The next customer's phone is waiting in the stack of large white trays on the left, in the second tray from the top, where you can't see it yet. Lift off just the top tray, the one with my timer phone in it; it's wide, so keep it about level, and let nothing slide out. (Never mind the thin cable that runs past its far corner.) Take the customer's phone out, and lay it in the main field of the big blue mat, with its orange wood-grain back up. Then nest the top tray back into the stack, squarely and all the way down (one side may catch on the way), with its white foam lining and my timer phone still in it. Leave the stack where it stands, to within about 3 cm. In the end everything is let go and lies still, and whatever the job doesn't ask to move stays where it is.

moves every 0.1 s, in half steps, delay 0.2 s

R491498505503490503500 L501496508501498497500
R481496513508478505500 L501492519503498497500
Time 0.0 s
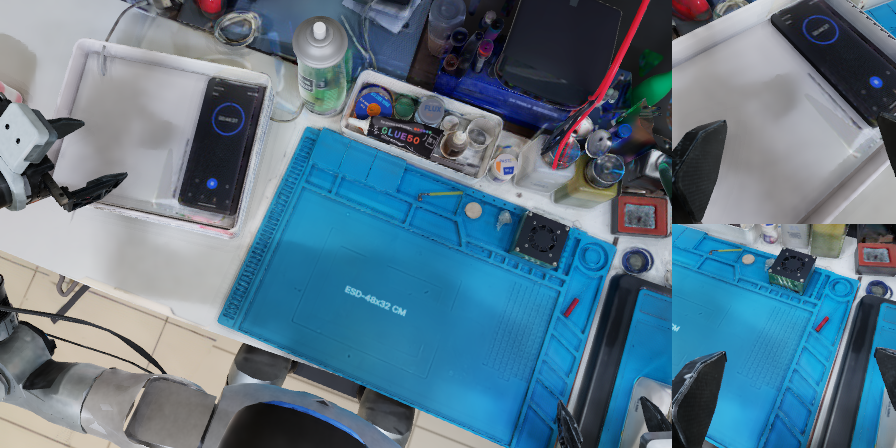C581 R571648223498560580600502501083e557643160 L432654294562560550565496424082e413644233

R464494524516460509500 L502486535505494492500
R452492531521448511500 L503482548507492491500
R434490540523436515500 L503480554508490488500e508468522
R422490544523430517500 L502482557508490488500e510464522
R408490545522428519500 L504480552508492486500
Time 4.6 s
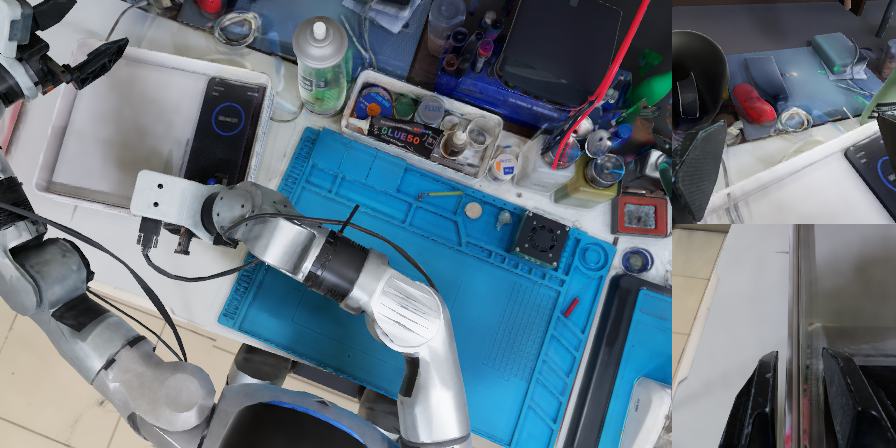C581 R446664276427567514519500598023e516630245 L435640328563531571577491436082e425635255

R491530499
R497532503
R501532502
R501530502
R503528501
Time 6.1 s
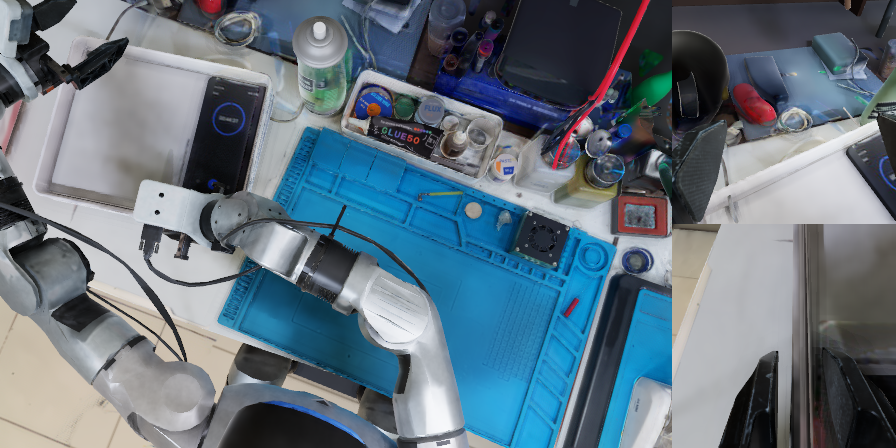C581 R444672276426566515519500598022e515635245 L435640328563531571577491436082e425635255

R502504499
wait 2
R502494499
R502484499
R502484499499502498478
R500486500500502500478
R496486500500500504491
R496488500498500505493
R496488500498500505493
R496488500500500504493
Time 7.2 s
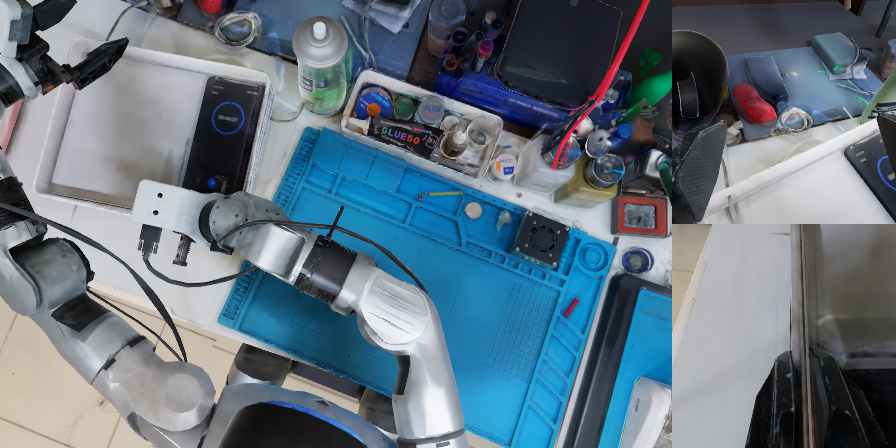C581 R445672276429569516521498598007e514634245 L435640328563531571577491436082e425635255

R496484500
R497482503
R498480505505500502494
R498480507513500501494
R497480510527500498494
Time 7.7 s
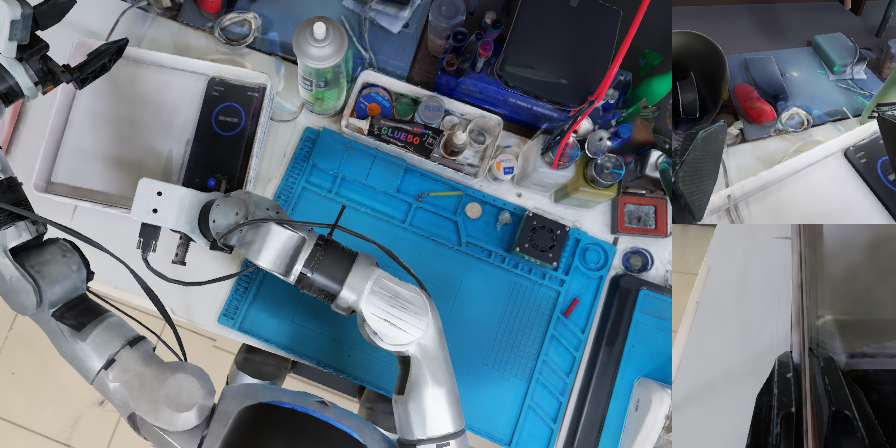C581 R445671276429568515521500598007e515633245 L435640328563531571577491436082e425635255

R496478512537498497494
R496476512543498495494
R497476510545498494494
R495468508535498496494
R496462506523498498494
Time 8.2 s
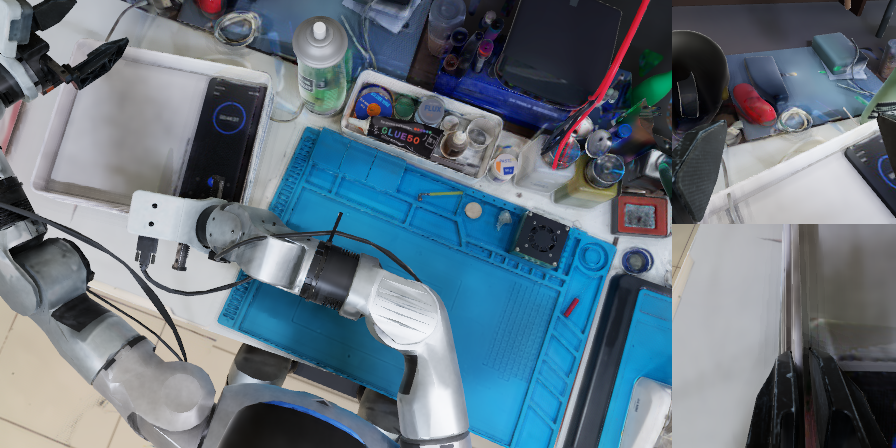C581 R445669277431567527520482596007e517632245 L435640328563531571577491436082e425635255

R496458506513500501494
R494454507508500505494
R495460508506500504494
R495468508506500504494
R496476508506502504494
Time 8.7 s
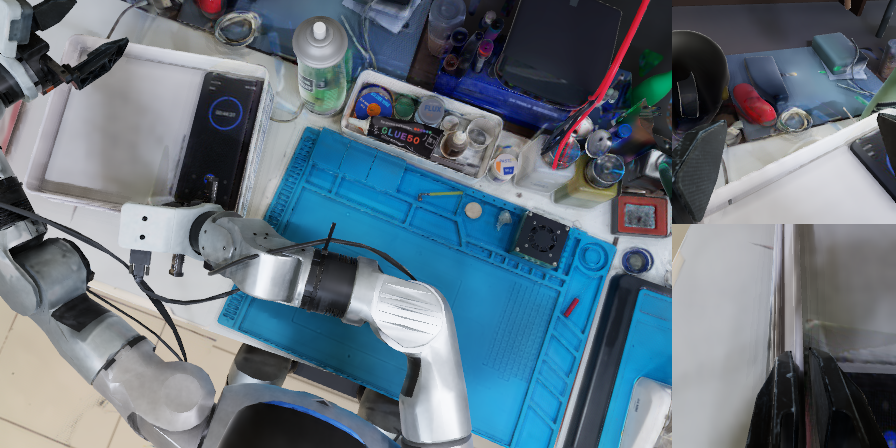C581 R445664276433566533518471594007e517629245 L435640328563531571577491436082e425635255

R495478508507502506494
R495480510507502506494
R498480511508502504494
R498480511508502504494
R498482511506502504494
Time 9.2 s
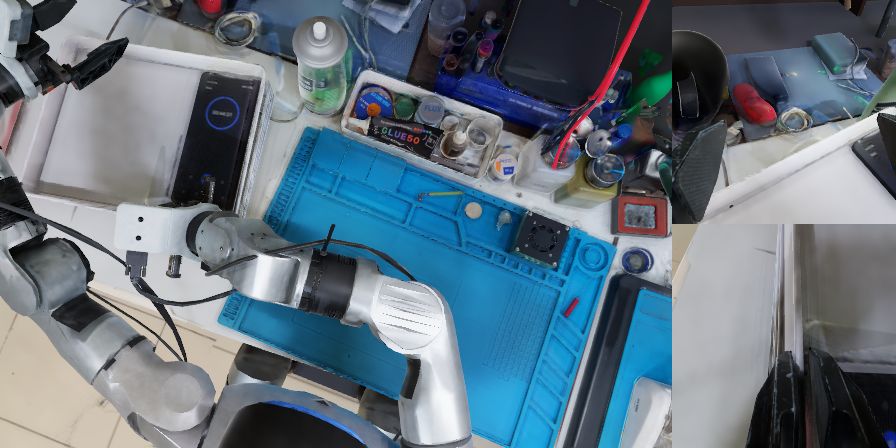C581 R445663276433566532518472594007e517628245 L435640328563531571577491436082e425635255

R497486510506500504494
R496490508
R498492505
R501496502
R500498500
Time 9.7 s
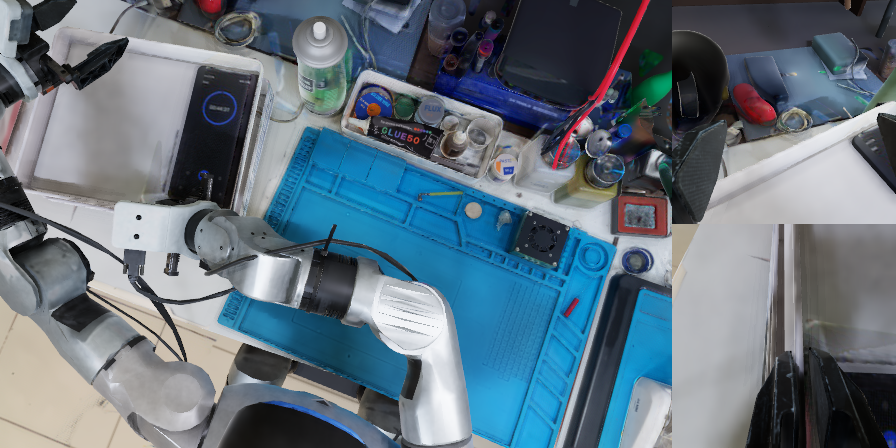C581 R445661277431564534518470594007e517628245 L435640328563531571577491436082e425635255

hold
hold
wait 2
R508502493
R518500485500496500494
R538500469498490501494
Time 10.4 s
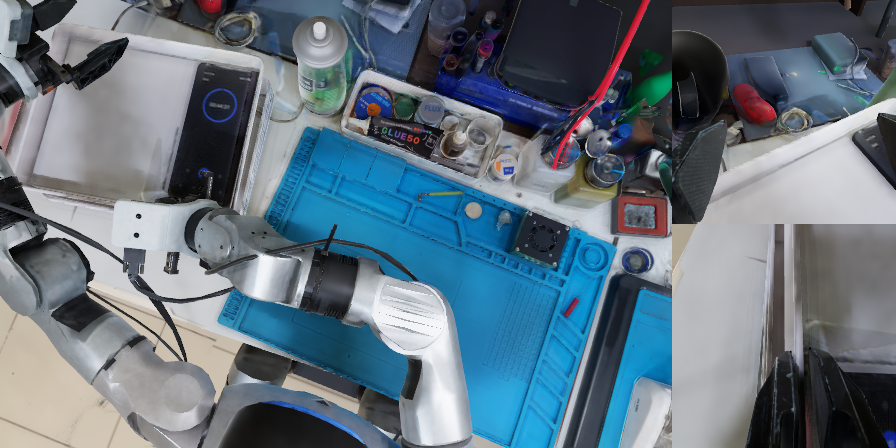C581 R445660277431564535518469593007e518628245 L435640328563531571577491436082e425635255

R551502453496484500494
R571500433496478500494
R585496419497474499494
R596498409496472500494
R600500407496472500494e612520456
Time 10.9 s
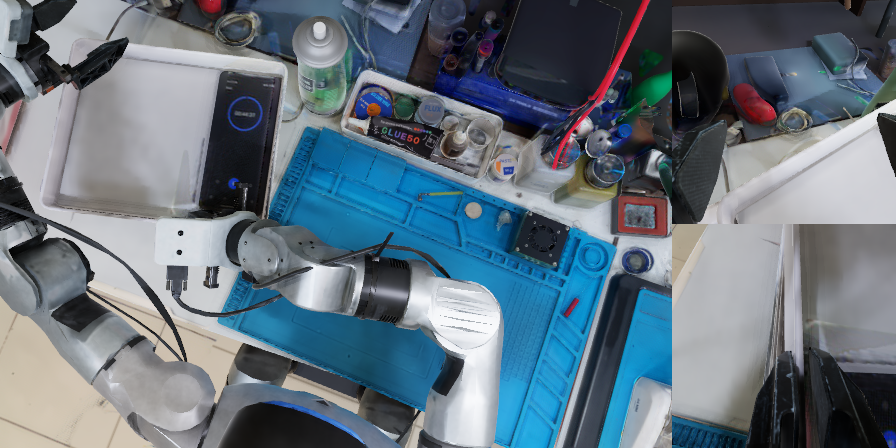C581 R457659272429563531512468594007e532628244 L435640328563531571577491436082e425635255

R602502413496476500494e608526441
R603498421500478500494
R605496431502482499494
R603496434503484501494
R600494435501486504494
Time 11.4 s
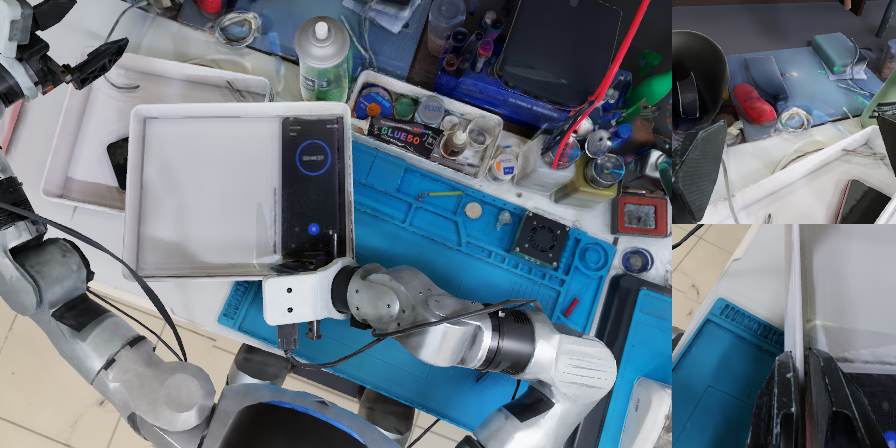C581 R484659256426565519499471596007e558631231 L435640328563531571577491436082e425635255

R600494442501488504494
R591496447501490504494e526498369
R587500453503492503494e504484379
R585504460503496503494
R586504468508500504494
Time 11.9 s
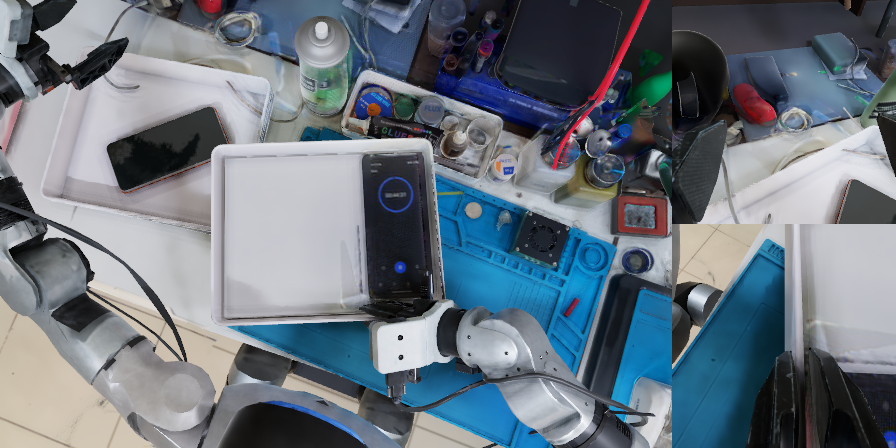C581 R509660244425564516497472596007e571630201 L435640328563531571577491436082e425635255

R586510468507502506494
R588514467505506509494
R594518467503512509494
R601520467501518508494
R593518470501522508494
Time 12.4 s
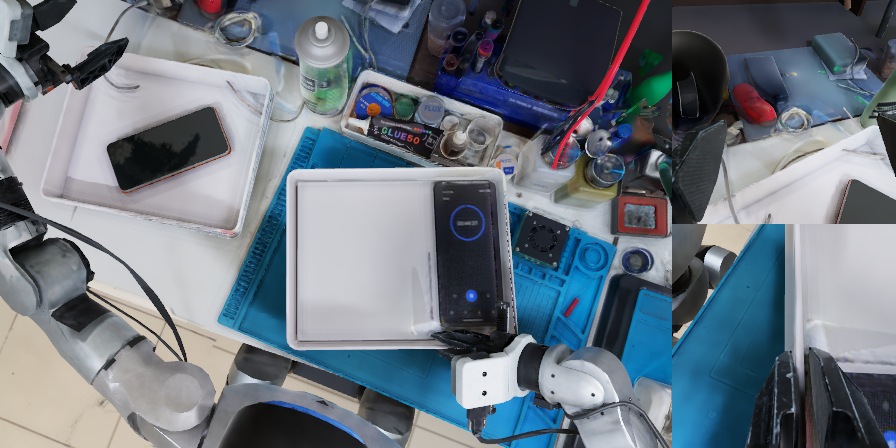C581 R531664236427565521500470595007e566619185 L435640328563531571577491436082e425635255

R584514473501524508494
R564504483501522508494
R549500488500520506494
R526498495500514506494
R513500500498510507494
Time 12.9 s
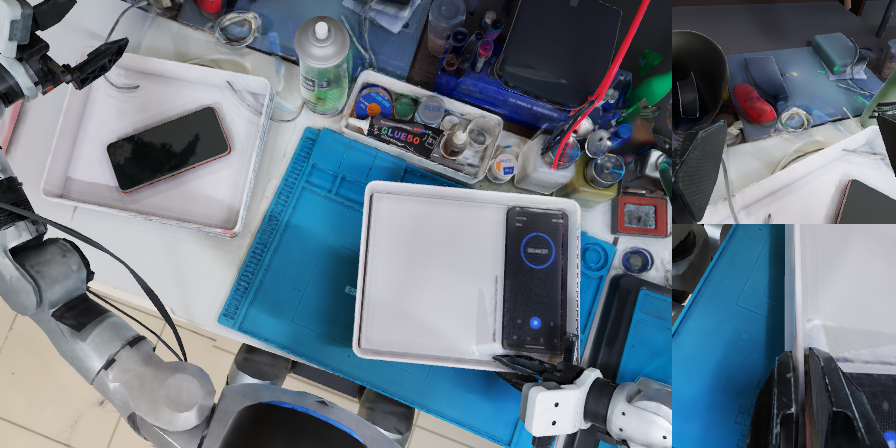C581 R549668230429565529511469594007e565618185 L435640328563531571577491436082e425635255

R505500502498508507494
R503500503498508507494
R504498505500510506494
R504498505500510506494
R503500503500508504494
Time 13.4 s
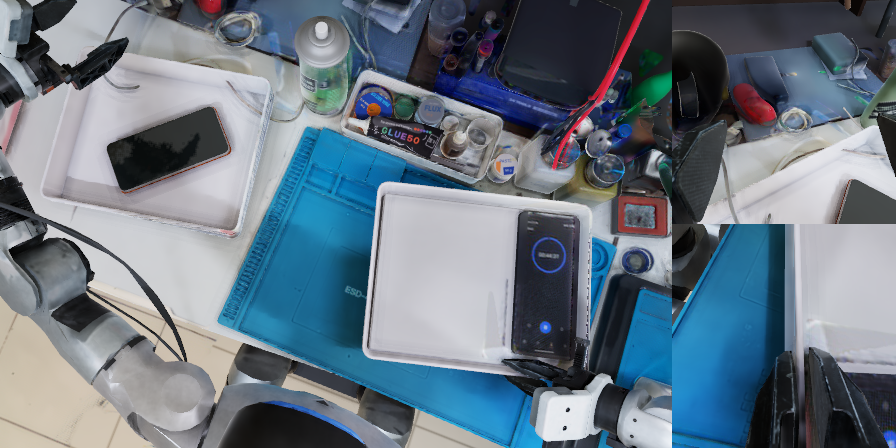C581 R550668229429564530512469594007e566618185 L435640328563531571577491436082e425635255

hold
hold
hold
hold
hold
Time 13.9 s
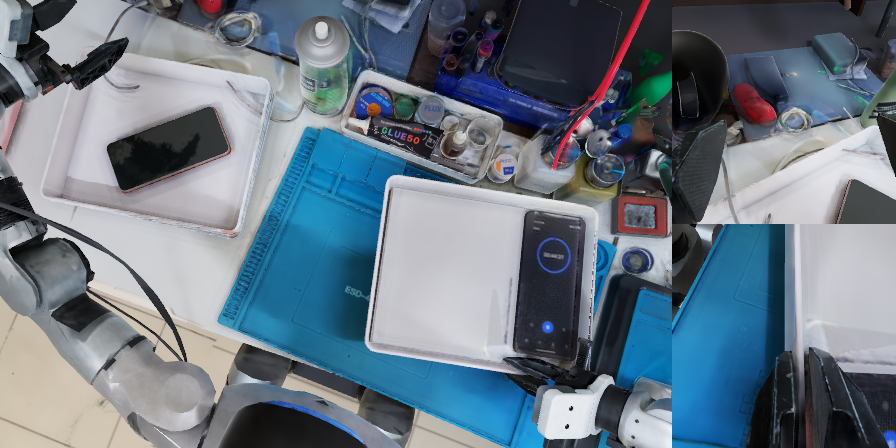C581 R551668230429562533517470594007e566618185 L435640328563531571577491436082e425635255

R504500499 L503502497496500506500
R507500497 L506506493492498514500
R512500493 L515516484481494530500
R516500492 L525524476472492545500
R522500490501502502494 L535532468463492556500
R526500490 L535540463458492565500
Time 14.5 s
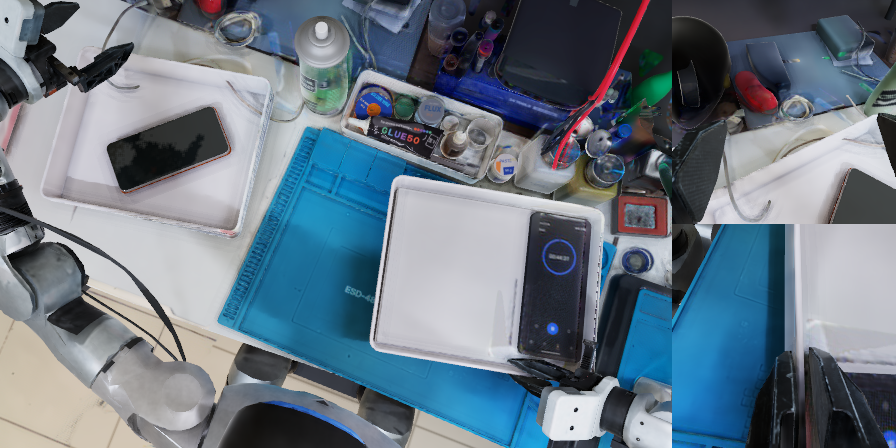C581 R553668229430563533517470594007e566619185 L437641326558543570578496438082e425634254

R528500490 L526548461454492566500
R528500490500502500494 L524554461452494565500
R524498491 L516552464454496560500
R521500492 L513550465457500557500
R515500494 L512550468459504551500
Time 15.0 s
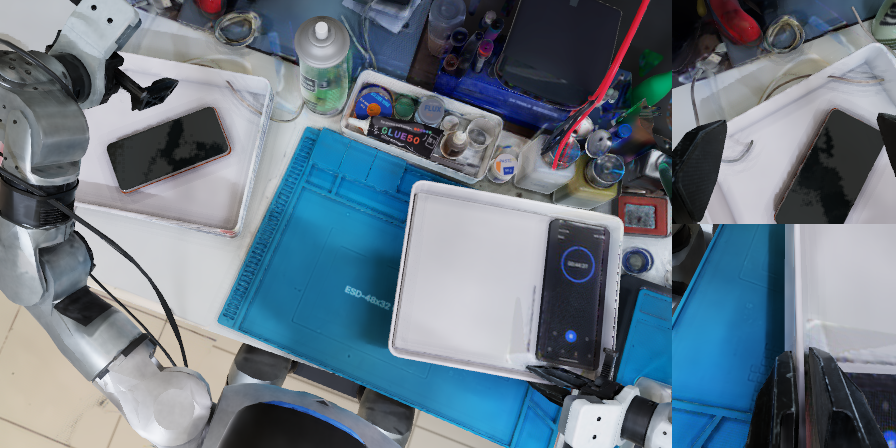C581 R558668227430562534519470593007e567621185 L446648318530581551576512437082e430627258

R511500496500502500494 L514546469461506549500
R506498498 L519552470457512546500
R501500497 L520560467452518543500
L519570471454526536500
L519570478457530529500
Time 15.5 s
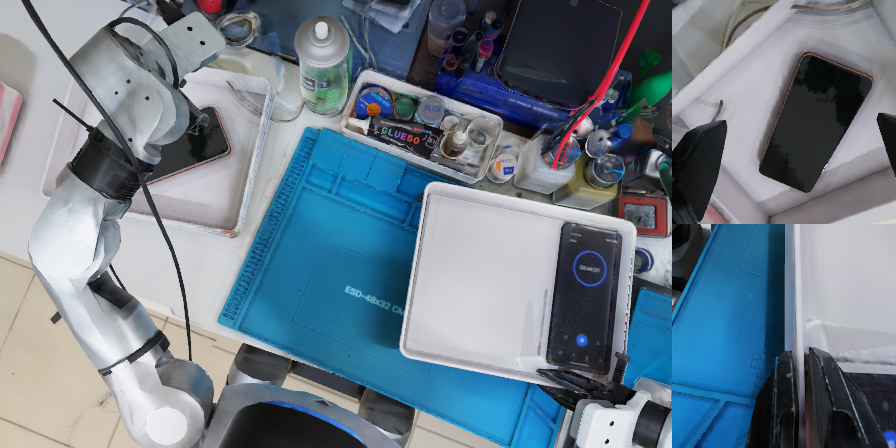C581 R561668227430562535520470593007e567622185 L452659310499598521564516425082e441622263

L513564489471530513500
L508556499479528501500
L505538507492522495500
L509520512499518492500
L509504512504510494500e504492499
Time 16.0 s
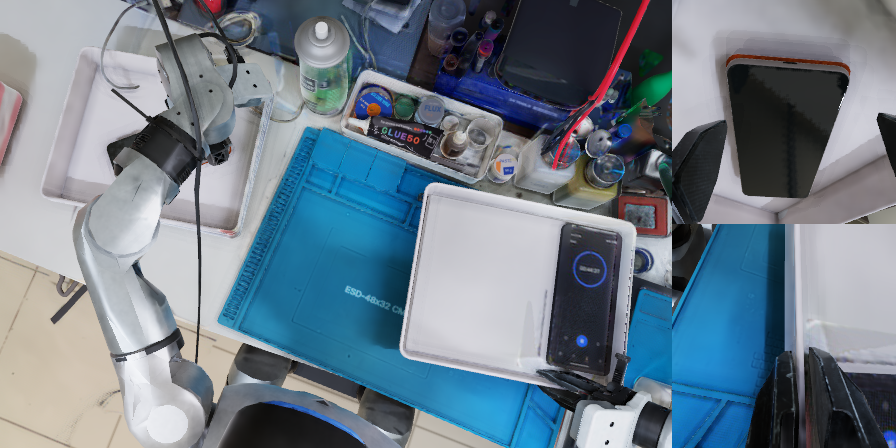C581 R561668226430562535520470593007e567622185 L455675304486599494543500410082e450624267

L506496511503504497500e508488499
L503494507
L499494509
L499492509
L501492508
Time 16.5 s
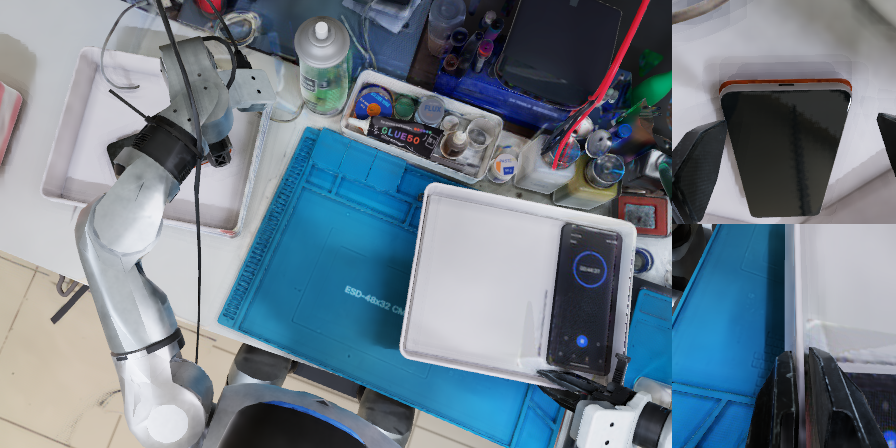C581 R561668226430562535520470593007e567622185 L456677305489599493537497407082e450625268

L500492506
L501494504
L501496504
hold
hold
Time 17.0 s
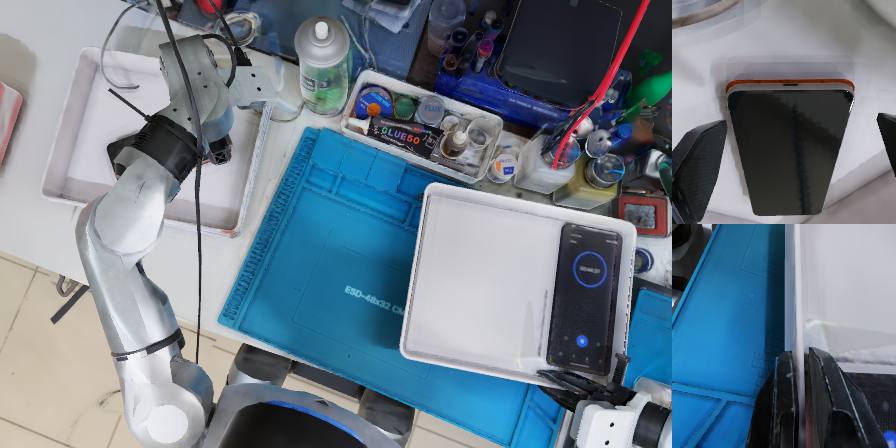C581 R561668226430562535520470593007e567622185 L457677305489599494537499407082e450625267

hold
hold
L490502502501504502500
L482506503
L485506501
L492508501
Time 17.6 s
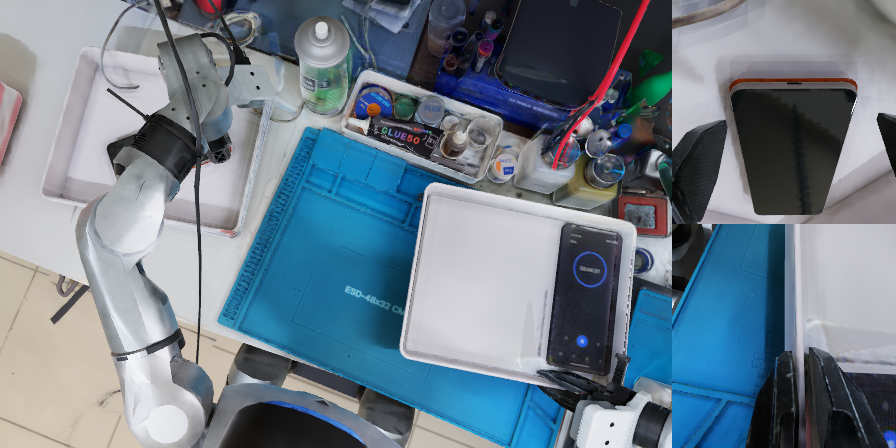C581 R561668226430562535520470593007e567622185 L456677306489599495537499407082e450625267

L496512500
L496516500
L500516500e504496499
L502518499e504496500
L499520498
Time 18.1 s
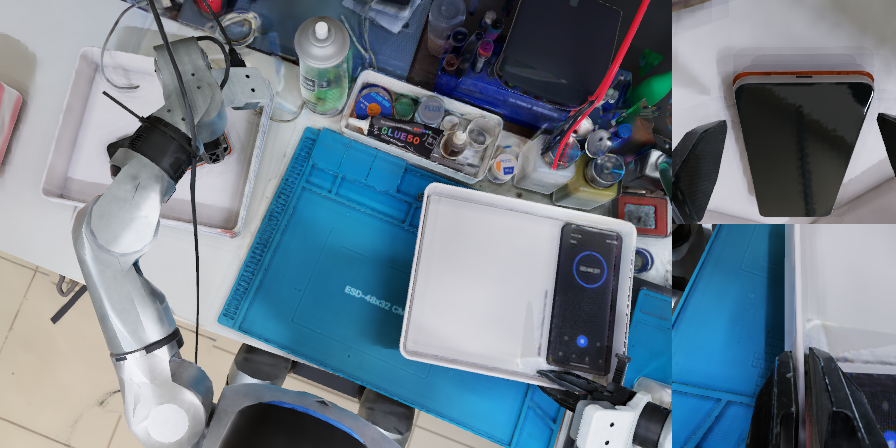C581 R561668226430562535520470593007e567622185 L454678306488599496536500407082e449625267

L497514499
L499508498
L499508498
L499508498
L499506498
